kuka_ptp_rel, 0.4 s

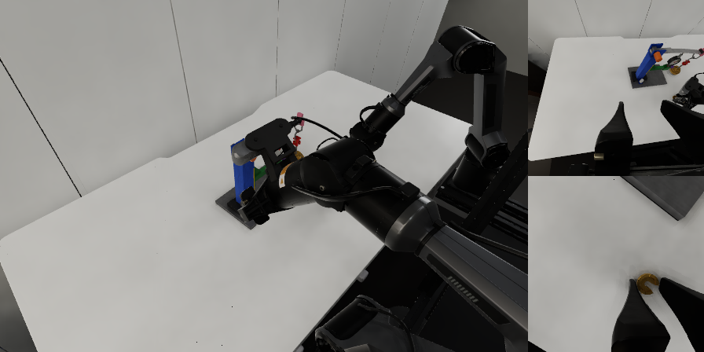R joints 46 115 -50 -18 18 24, 260 -57 14, 20 15 -97, 60 -80 0, 36. L joints -12 45 -41 0 49 -6, 222 257 292, 64 -9 -76, -10 -99 3, 62. Camera -30 517 686, 50 -52 -69, -72 -69 0

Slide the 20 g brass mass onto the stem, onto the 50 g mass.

R: PTP_REL {A1 -0.03, A2 0.03, A3 0.28, A4 -1.24, A5 -1.01, A6 0.78}
R: GRIP(26.4)
L: GRIP(61.8)
